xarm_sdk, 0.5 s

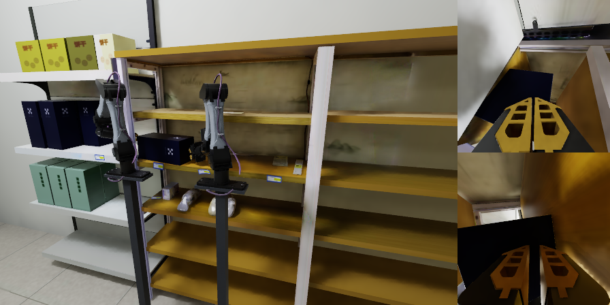R 254 24 26, 51 79 -35, -22 -27 -94, 11. L 266 374 93, 81 -50 -31, 27 -16 95, 0. Camera -828 -508 359, 92 28 -26, 28 -96 0
right.set_servo_cartesian([254.2, 24.0, 25.6, -110.6, 2.0, -33.5])
right.set_gripper_position(97)
left.set_servo_cartesian([266.4, 373.8, 93.2, 108.0, 0.3, 58.4])
left.set_gripper_position(0)

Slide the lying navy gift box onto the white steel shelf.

right.set_servo_cartesian([266.5, 23.5, 32.6, -109.4, 0.6, -36.4])
right.set_gripper_position(96)
left.set_servo_cartesian([266.3, 373.8, 93.3, 108.0, 0.3, 58.3])
